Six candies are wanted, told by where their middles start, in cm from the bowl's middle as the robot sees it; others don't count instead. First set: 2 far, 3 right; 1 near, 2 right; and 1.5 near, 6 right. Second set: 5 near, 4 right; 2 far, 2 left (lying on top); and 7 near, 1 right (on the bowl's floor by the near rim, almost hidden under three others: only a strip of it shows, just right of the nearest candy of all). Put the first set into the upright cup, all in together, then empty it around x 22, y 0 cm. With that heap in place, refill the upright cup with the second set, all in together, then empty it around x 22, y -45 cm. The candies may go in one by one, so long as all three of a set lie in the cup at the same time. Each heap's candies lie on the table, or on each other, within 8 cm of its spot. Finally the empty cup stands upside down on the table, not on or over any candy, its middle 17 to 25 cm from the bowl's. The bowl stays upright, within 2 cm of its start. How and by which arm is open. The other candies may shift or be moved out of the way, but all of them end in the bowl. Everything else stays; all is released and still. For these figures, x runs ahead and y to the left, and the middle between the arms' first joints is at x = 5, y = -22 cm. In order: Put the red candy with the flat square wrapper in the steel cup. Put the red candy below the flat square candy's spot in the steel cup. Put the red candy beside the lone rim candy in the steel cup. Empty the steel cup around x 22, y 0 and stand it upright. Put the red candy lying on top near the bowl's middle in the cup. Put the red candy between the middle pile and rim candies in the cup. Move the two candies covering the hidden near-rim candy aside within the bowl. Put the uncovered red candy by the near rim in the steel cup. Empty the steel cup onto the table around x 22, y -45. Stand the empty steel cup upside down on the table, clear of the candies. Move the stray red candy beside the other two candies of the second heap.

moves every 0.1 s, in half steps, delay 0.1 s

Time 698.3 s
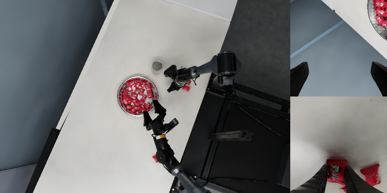C580 R547861336504600500579497562026 L505801297468525591459583462099

R499500504
hold
hold
R498500502500500500514
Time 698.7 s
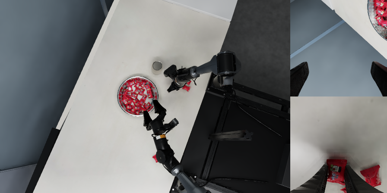C580 R547862336504600500578497562026 L505801297468525591459583462099

R498500502500500500509
R500500500500500500507
hold
hold
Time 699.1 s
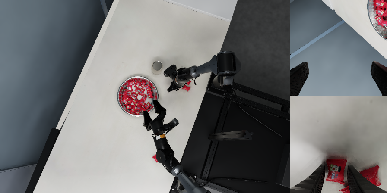C580 R547862336504600500578497562035 L505801297468525591459583462099

hold
R498478500
R500458500
R500420500500500500513
R502392502500500500513
R506380503500500500530
R513380506500500498524
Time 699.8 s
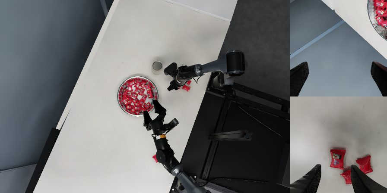C580 R546850336503600499579498562052 L505801297468525591459583462099

R513402506502500498522
R513424506502500498511
R509456505502500498505
R507476505
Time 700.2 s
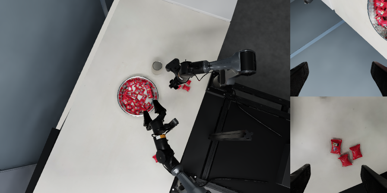C580 R547836336503600499579498561079 L505801297468525591459583462099

R505486505
R503490506
R501490506
R501490506
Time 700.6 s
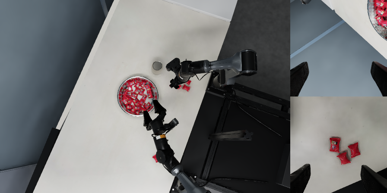C580 R548834336504600499579498561079 L505801297468525591459583462099

R501492504
R501494504
hold
hold
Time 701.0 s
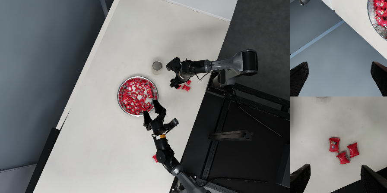C580 R548833337504600499579497562079 L505801297468525591459583462099

hold
hold
hold
hold
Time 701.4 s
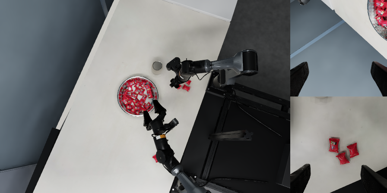C580 R548833337504600500579497562079 L505801297468525591459583462099

hold
hold
hold
hold
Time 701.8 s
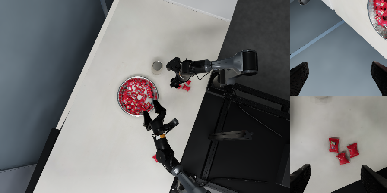C580 R548833337504600500579497562079 L505801297468525591459583462099

hold
hold
hold
hold
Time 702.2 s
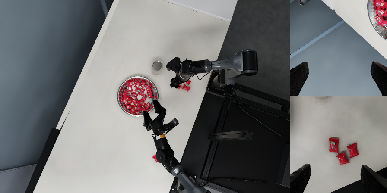C580 R548833337504600500579497562079 L505801297468525591459583462099

done
